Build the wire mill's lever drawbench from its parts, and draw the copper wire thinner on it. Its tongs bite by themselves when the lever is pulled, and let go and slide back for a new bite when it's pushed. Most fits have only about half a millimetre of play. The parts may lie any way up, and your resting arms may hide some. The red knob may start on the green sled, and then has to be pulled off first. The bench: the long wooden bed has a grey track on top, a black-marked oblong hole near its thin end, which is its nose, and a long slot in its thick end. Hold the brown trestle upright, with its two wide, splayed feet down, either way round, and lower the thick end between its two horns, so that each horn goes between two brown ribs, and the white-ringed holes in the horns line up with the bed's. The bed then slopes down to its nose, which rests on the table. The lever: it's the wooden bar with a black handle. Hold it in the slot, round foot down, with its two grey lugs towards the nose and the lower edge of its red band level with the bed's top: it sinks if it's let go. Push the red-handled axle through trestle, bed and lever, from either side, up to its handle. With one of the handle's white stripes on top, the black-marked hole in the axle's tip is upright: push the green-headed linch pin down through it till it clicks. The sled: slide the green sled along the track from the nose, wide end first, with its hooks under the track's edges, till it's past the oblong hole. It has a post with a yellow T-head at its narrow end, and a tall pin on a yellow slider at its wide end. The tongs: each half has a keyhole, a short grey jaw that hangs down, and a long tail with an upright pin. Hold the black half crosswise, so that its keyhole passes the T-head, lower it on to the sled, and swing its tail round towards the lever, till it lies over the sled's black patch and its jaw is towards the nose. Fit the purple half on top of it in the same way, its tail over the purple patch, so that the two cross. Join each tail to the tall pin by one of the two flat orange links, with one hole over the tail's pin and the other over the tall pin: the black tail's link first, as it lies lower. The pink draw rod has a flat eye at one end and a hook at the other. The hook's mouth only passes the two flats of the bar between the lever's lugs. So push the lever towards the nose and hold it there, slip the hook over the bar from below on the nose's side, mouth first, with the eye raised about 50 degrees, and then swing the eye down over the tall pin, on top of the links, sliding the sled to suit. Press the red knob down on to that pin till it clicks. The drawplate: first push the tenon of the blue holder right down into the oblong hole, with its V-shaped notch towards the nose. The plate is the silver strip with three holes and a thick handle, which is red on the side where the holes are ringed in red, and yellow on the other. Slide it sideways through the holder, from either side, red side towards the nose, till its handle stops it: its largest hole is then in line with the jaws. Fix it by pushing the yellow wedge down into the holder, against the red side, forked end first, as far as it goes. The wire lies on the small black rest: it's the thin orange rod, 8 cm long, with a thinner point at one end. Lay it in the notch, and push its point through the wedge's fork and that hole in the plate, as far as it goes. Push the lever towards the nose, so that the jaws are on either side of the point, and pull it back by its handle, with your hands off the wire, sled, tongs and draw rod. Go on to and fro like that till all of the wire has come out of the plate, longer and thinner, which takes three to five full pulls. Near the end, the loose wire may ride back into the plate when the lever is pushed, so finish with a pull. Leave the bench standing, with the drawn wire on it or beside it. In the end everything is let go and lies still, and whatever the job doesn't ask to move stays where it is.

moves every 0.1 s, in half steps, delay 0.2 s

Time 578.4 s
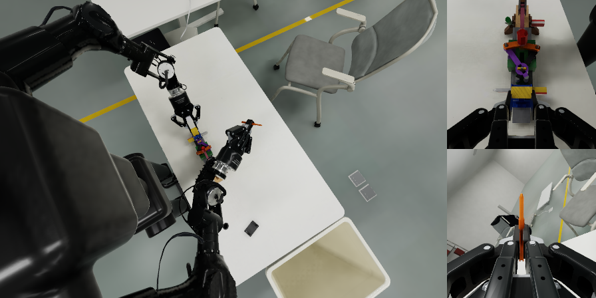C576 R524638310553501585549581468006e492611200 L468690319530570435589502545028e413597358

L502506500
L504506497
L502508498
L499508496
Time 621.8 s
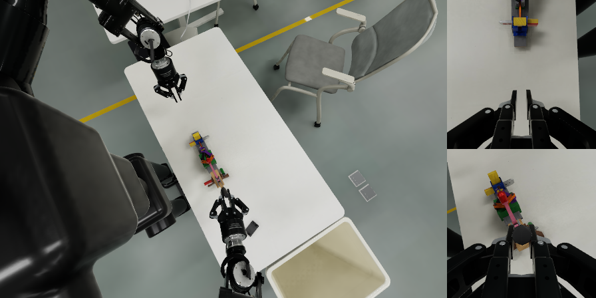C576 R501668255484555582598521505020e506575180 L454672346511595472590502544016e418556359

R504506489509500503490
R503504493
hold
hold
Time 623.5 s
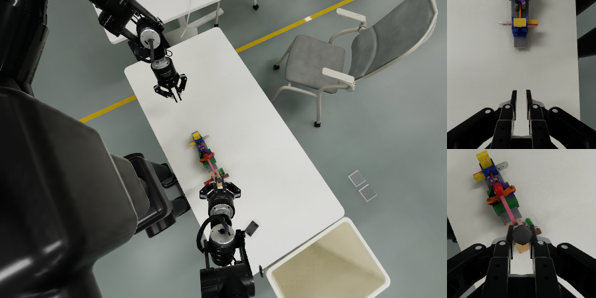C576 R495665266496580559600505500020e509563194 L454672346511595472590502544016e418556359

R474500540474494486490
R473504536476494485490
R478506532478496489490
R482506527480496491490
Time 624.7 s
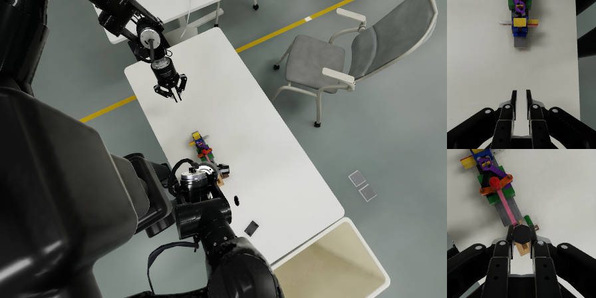C576 R490666277508594534600491501020e507561218 L454672346511595472590502544016e418556359

R514498461520502511490
R516502459520504513490
R518502459520504513490
R518504457522502513490
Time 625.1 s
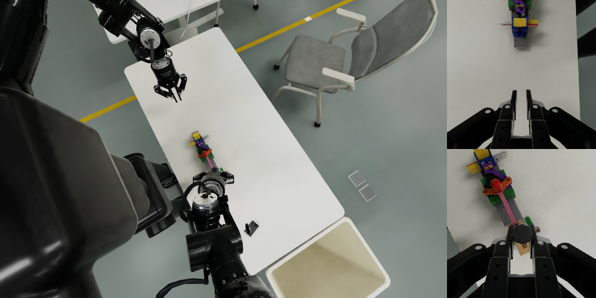C576 R493665272502588547600498501020e509560207 L454672346511595472590502544016e418556359

R517506455524502515490
R517510455524504515490
R516512455524504515490
R514514459524502515490
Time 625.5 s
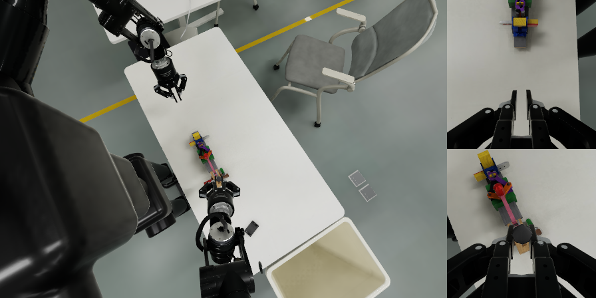C576 R495665266495579561600506501020e510562194 L454672346511595472590502544016e418556359

R514514459524500515490
R510516462524500515490
R509518468522500513490
R503514479513500508490
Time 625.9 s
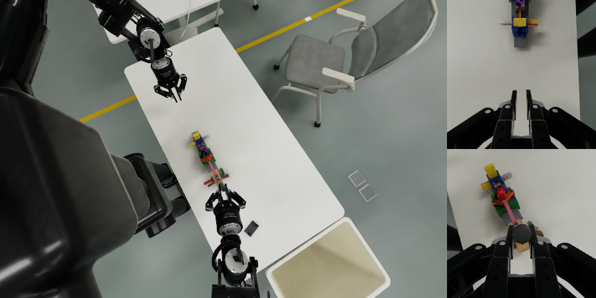C576 R499666259488565575599516503020e508568184 L454672346511595472590502544016e418556359

R502512484509500505490
R502510486509500507490
R502510486509500507490
R500508490507500505490
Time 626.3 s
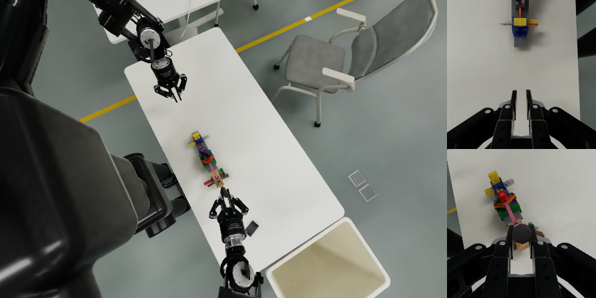C576 R501668255484555582598521505020e506575181 L454672346511595472590502544016e418556359

R500508490507500503490
R502506490507498503490
R504506489507500503490
R503504493
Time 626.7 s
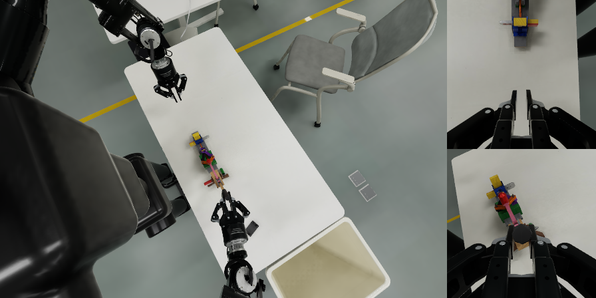C576 R502670252483548586597524506020e505580180 L454672346511595472590502544016e418556359

R499504496
Re495506491
Re495506491
hold
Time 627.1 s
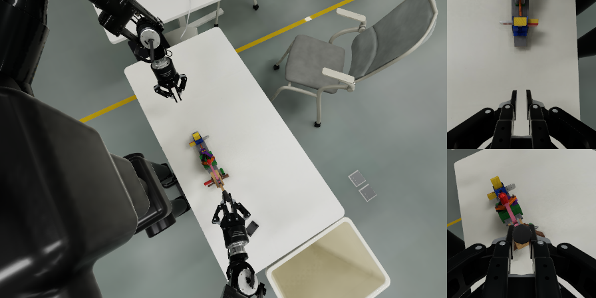C576 R502670251482546587597525507020e504582180 L454672346511595472590502544016e418556359

hold
hold
hold
hold
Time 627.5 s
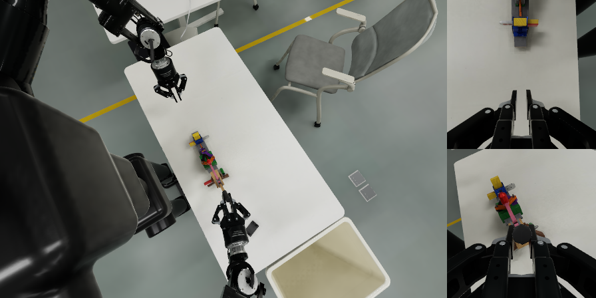C576 R502670251482546587597525507020e504583179 L454672346511595472590502544016e418556359

R500500500502500500519
R500500500502500500519
R500500500500498500515
hold
hold
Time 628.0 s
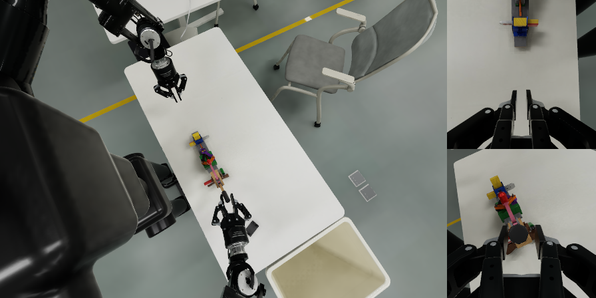C576 R502670251482546587597525507036e504583178 L454672346511595472590502544016e418556359

hold
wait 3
R504490485
R508482471
R514476455502508500500
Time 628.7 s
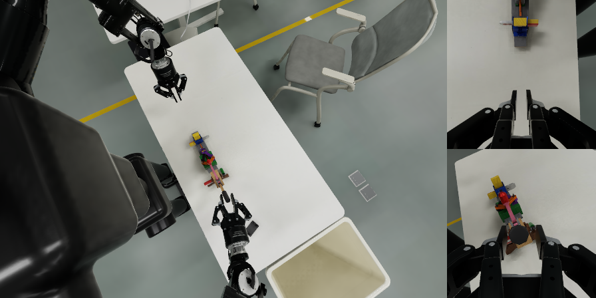C576 R502670251481546587596525508037e503583178 L454672346511595472590502544016e418556359

R513476452504512501500
R511484454506522501500
R513492464510530500500
R511496466512534500500e467518454
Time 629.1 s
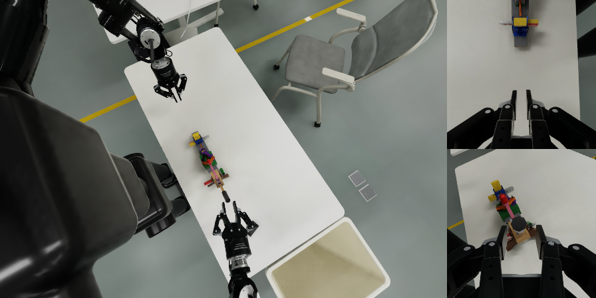C576 R505665244487543589597525503037e502580173 L454672346511595472590502544016e418556359

R513500466512534500500e463522455
R514504459510532502500
R511508464509526503500
R510506472506520501500
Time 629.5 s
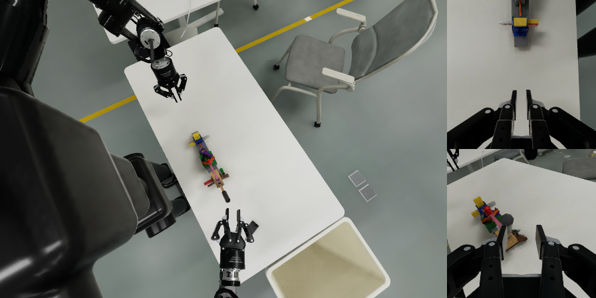C576 R509663238508534594595525483037e496583165 L454672346511595472590502544016e418556359

R505506481504516501500e474516478
R506506485504512501500e472514476
R507508479502512502500
R507508481502510502500
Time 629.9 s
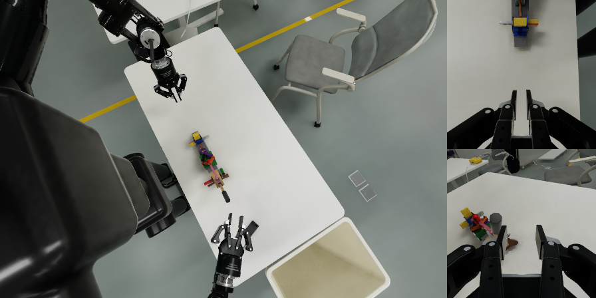C576 R511663234520529594592526472037e493586162 L454672346511595472590502544016e418556359

R506504487502510502500
R504504489502510500500e477512483
R503504491502506500500e475512482
R498506488
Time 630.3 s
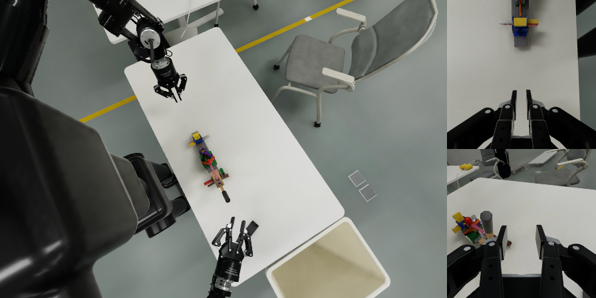C576 R514664231528526592590527465037e489588160 L454672346511595472590502544016e418556359

R495506493
R498502498
hold
hold
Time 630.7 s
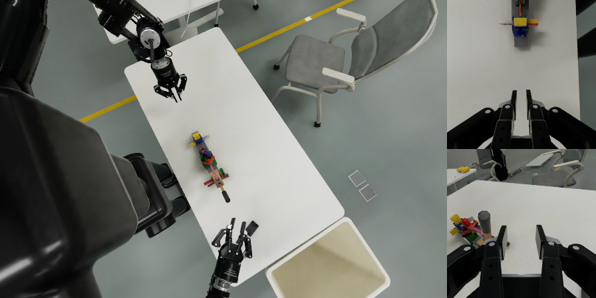C576 R514665229530526592589528463037e486590158 L454672346511595472590502544016e418556359

hold
hold
hold
hold
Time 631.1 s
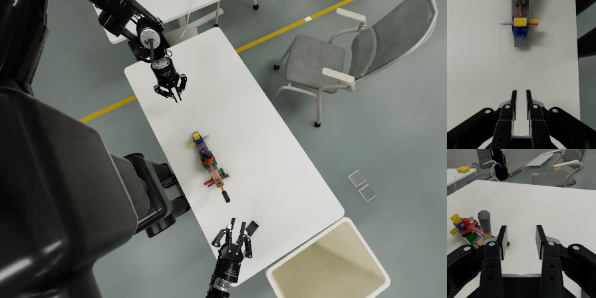C576 R514665229530526592589528463037e486590158 L454672346511595472590502544016e418556359

hold
hold
hold
hold
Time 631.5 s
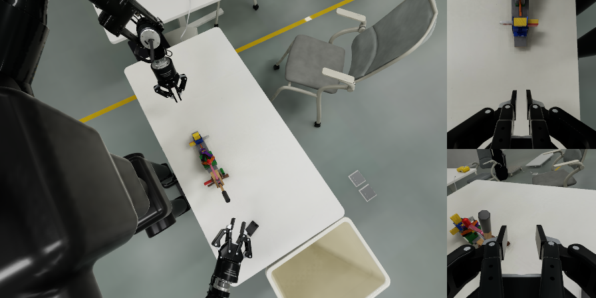C576 R514665229530526592589528463037e486590158 L454672346511595472590502544016e418556359

hold
hold
hold
hold
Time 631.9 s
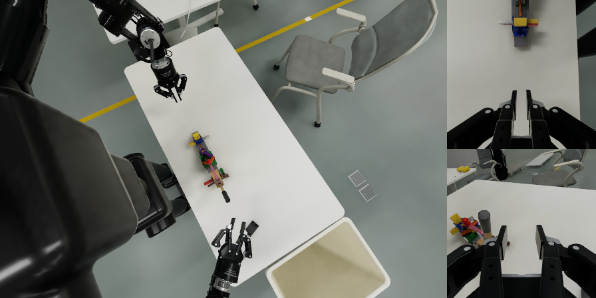C576 R514665229530526592589528463037e486590158 L454672346511595472590502544016e418556359

done
